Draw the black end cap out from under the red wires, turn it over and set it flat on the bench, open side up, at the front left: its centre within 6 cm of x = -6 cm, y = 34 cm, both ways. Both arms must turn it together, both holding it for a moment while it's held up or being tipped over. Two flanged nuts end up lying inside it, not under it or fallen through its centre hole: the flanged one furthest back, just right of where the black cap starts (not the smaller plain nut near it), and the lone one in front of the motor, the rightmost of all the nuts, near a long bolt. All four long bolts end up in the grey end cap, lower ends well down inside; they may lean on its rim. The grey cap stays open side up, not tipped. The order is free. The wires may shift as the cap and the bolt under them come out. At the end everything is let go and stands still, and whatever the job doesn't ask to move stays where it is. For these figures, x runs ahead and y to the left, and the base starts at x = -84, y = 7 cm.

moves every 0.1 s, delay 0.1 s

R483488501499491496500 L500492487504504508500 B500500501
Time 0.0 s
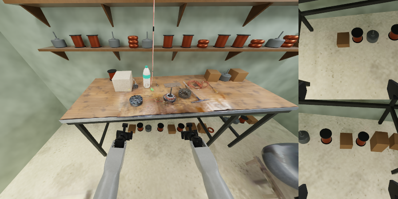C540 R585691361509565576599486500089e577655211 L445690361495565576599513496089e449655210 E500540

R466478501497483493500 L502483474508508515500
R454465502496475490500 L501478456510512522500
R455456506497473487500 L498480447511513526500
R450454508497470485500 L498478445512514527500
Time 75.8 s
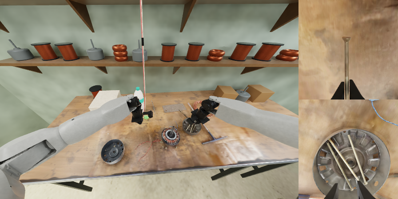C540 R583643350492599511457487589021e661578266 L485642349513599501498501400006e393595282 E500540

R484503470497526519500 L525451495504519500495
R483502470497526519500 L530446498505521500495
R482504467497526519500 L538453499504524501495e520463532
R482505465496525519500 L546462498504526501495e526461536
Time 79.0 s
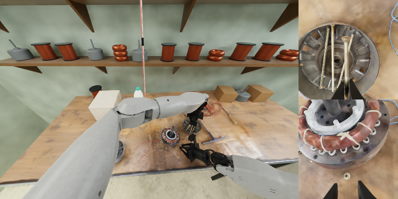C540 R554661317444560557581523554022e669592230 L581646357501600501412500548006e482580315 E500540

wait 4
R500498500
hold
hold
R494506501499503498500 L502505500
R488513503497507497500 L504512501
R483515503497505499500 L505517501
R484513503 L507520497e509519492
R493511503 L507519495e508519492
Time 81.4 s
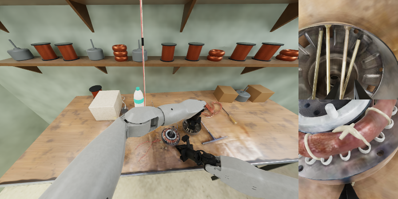C540 R548669320450563560585522548000e663602233 L584661359500600502412499547016e488589311 E500540

R513475486 L497462498
R516461485 L498455498
R515450488 L496455505e488480509
R509455494 L494475505
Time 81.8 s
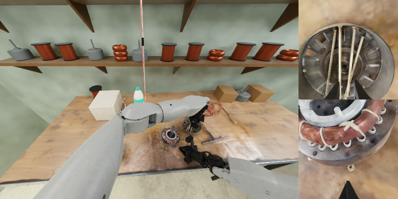C540 R552662315451564559585522547000e668594230 L585649357501600501412500548016e485585313 E500540

R505464496 L496492501
R503480498 L498503498
R500490500 L499502497
R499495500
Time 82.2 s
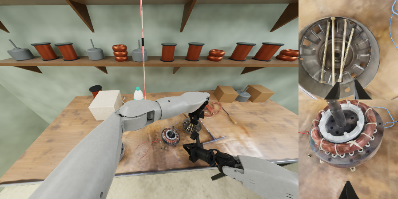C540 R554651314451564559585521548000e671586229 L583645359500600503412499548016e484582314 E500540

R499496500
R499496501
R499496501
R499496500
R500497500
R500497500
R500498501
R500498500
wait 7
R496511503503499501514
R493524505506499502511
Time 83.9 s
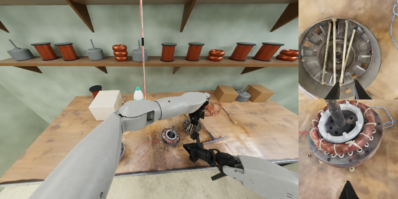C540 R554650315451563560585521548000e671587229 L583645358500600502412499548016e484582314 E500540

R491536506506499502520
R489540504505498502510
R490530507503499502507
R492522508
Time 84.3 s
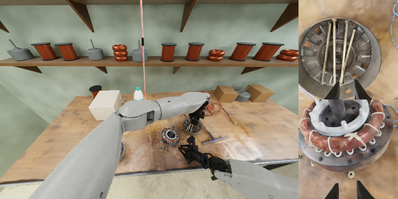C540 R551663317448556564583519552020e668595229 L583645358500600502412499548016e484582314 E500540

R494511506
R495504505
R497501503
R499501503
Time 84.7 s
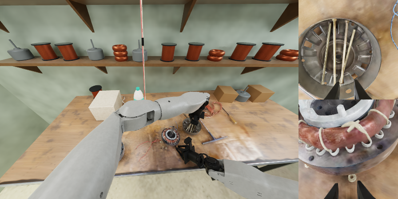C540 R549668319447556564583520551021e665600231 L583645358500600502412499548016e484582314 E500540

R499500502
hold
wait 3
R500500504
R501501507
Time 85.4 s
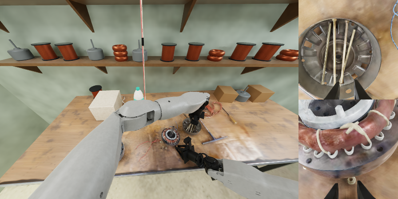C540 R549668320447556564583520551021e665601231 L583645358500600502412499548016e484582314 E500540

R499501508
R498501507
R497500505
R498501503
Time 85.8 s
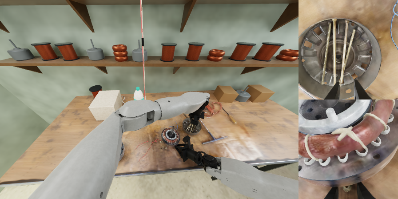C540 R549669322447556564583520552021e664602232 L583645358500600502412499548016e484582314 E500540

hold
R500501501
R500501500
hold
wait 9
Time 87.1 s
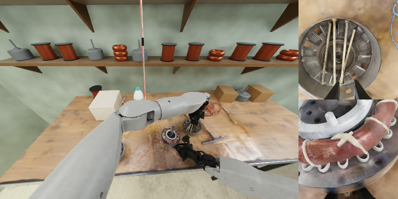C540 R548669323447555564583520552021e663603233 L583645358500600502412499548016e484582314 E500540

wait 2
R500498500501500500479
R500498500501500500479
R501498501501500500491
R501498501500500500492
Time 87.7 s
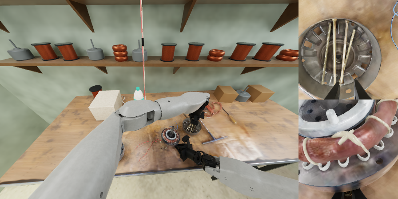C540 R548670323447555564583520552009e663603233 L583645358500600502412499548016e484582314 E500540

R501498501500500500492
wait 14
L484489498500496500508
L468479496500491500508
L447472497500488500513
L434468503501486500509
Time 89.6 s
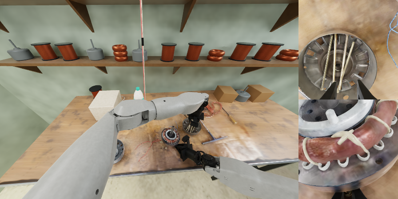C540 R548670323446555564583520553009e663603233 L580644354501600500410501544022e478582315 E500540

L426470501501486500511e423474507
L422472495501486500507e420473502
L417474493501486500507e417474496
L413475492501485500505e413477490
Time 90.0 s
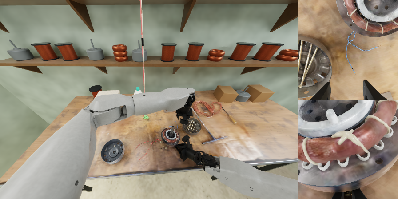C540 R548670323446555564583520553009e663603232 L556635353501600501404501527036e453576317 E500540

R505490491 L406479490501484500506e410480483
R510482482 L400482490500484501500e406481476
R513463477 L395484488500484501500e404483468
R509446476 L391484487500484500500e402483461
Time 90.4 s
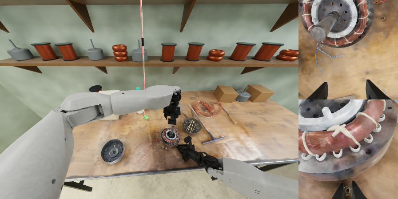C540 R551667320448556565584519551009e665599231 L534630350501600501401501515042e431572313 E500540

R483449475498494496492 L387486486500483500500e401485453
R458461472496489492492 L383487484500483500500e400486445
R441476478495488496492 L378489483500483500500e399487437
R445484485496490500492 L401491485500486500500e419489446
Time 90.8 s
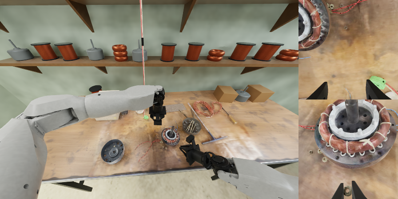C540 R547652312450564559582513556009e668593231 L511628348501600501400501503042e411569305 E500540

R452491492497492499492e474541518 L397492484500485500500e419490439
R459494494498493498492e474537516 L419493487501488500500e438491451
R444495493496492497492 L415494487501488500500e439492444
R427495492495490497492 L410494487500488500500e439492438
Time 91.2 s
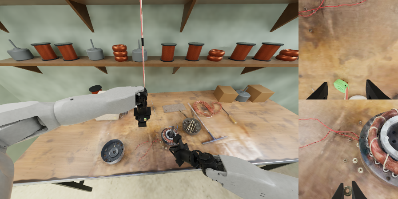C540 R531650309448568552577511562009e659608239 L488627344500600501400500492042e393568292 E500540

R413493496495489496492e426560553 L405495487500487500500e441493433
R402492499495488495492e411558563 L401496487500486500500e443493427
R390492499494486493492e398553573 L397496486500485500500e446493423
R379491500493484492492e384546582 L393498484500485500500e450493419
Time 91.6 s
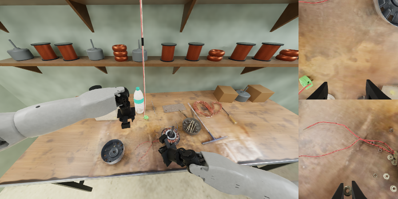C540 R514651308449573545574511566009e644621249 L465626341500600501402500481042e378566276 E500540

R368490502493482491492e371536590 L390498483500484500500e454492417
R357489504493481490492e359524597 L388498483500483501500e459490416
R347488506492478488492e348510603 L386498482500482501500e464489417
R338487509492476486492e339491611 L385498482500481501500e470489419
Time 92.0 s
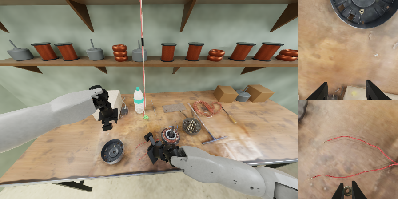C540 R496653310450578538570511570009e627629262 L439626337500600501405500469042e367564257 E500540

R333485514491474485492e335465621 L385498483500480501500e475488423
R330484518490472483492e331438629 L386498483500479501500e480488429
R340482522491473483492e340418627 L395498484500480501500e485489438
R351481525492474482492e348403621 L406497485500481500500e490490450
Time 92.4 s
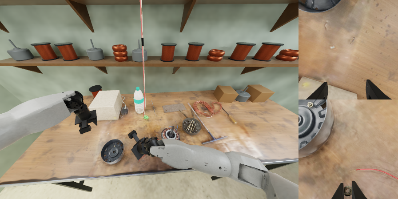C540 R475655312451583527563513576009e607629278 L408626332500600501413500451042e360562236 E500540

R374481521494477484492e370402606 L430498489500484500500
R396481516496481486492e391403591 L455498493500489500500
R416482513497484488492e410414573 L484499498500496500500
R434483511499488491492e428427557 L497498501
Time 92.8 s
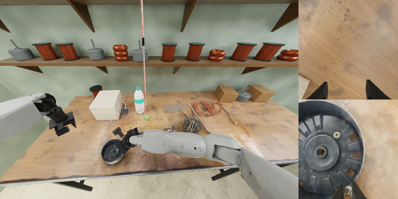C540 R456654316454587517554513583009e587619296 L382625328499600500424499435042e357559223 E500540

R450484510500491493492e444441542 L501498502
R465486507500494495492e460457528 L501498502
R478487503501496498492e476473516 L500498501
R490491499 L500498501
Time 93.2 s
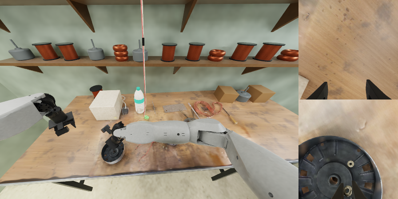C540 R442651319460591513549509587009e573605307 L382625328499600500424499435042e357559223 E500540

R499498495
R501500495
R499498495
R498498494
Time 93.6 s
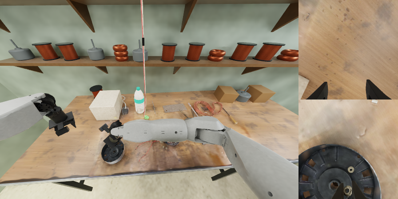C540 R441651320460591513548509587009e571603309 L382625328499600500424499435042e357559223 E500540

R499498495
R499498496
R500498498
hold
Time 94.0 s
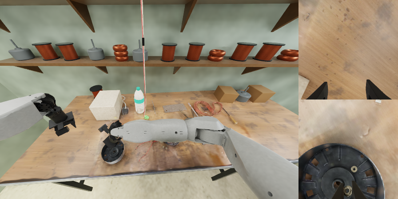C540 R441650319459590513548509587009e571603308 L382625328499600500424499435042e357559223 E500540

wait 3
R493510500
R486522501
R486530501e484491503
R486528499e484487506
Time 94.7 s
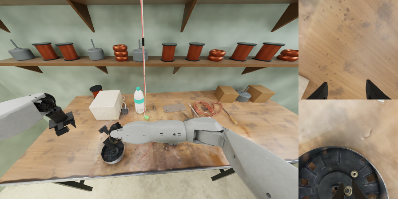C540 R439654319459590513547509588009e570604308 L382625328499600500424499435042e357559223 E500540

R490516504
R490506510
R495504506501501500514
R498501503500500500509
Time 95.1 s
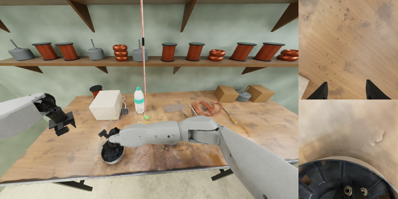C540 R435664319459591512547510588009e565602309 L382625328499600500424499435042e357559223 E500540

R499499500500500500507e498494502
hold
R499497502
R498496502
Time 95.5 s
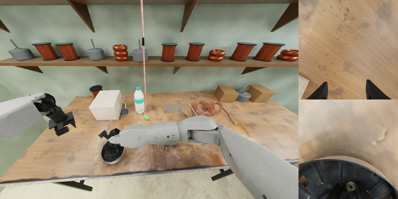C540 R436666318460591511547510588018e565602309 L382625328499600500424499435042e357559223 E500540

R504480501
R511464499
R514445498500500500504
R517439500e519455519
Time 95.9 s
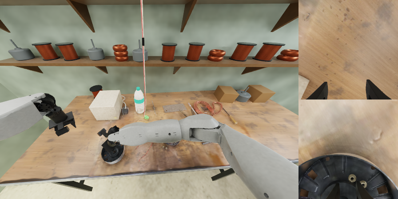C540 R437657318460591512547510587018e566598311 L382625328499600500424499435042e357559223 E500540

R517436501501500500520e517444521
R515428502502499500518e516437521
R529438501502499500516e530444515
R543452501502500501507
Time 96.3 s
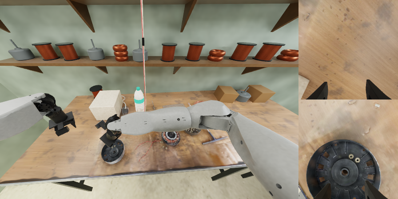C540 R443635316460591511547510588039e573583317 L382625328499600500424499435042e357559223 E500540

R546478502
R541498502e538472500
R523503499e520476501
R508496501
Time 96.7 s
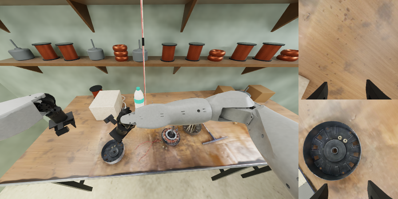C540 R458628317460591512548510587043e587572318 L382625328499600500424499435042e357559223 E500540

R498490500
R499498498
R501501498
R501500498
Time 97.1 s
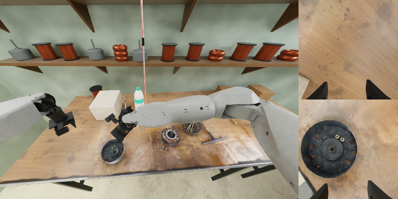C540 R458626318459590513548509587043e588568319 L382625328499600500424499435042e357559223 E500540

hold
hold
hold
hold
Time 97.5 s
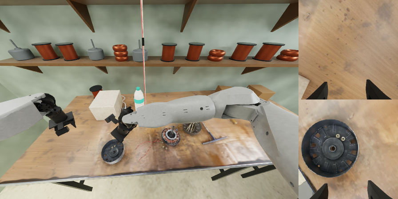C540 R459626318459590513548509587043e588568319 L382625328499600500424499435042e357559223 E500540

hold
hold
hold
hold
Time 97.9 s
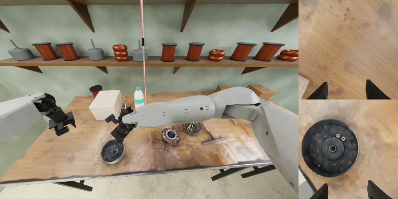C540 R459626317459590513548509587043e588568319 L382625328499600500424499435042e357559223 E500540

hold
hold
hold
hold
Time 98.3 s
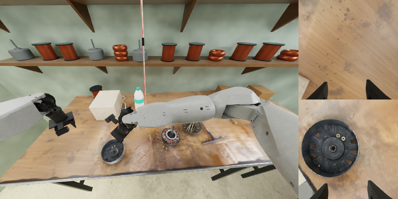C540 R459626317459590513548509587043e588568319 L382625328499600500424499435042e357559223 E500540

hold
hold
hold
hold
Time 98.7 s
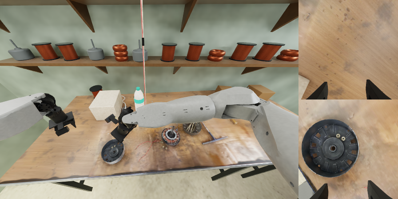C540 R459626317459590513548509587043e588568319 L382625328499600500424499435042e357559223 E500540

done
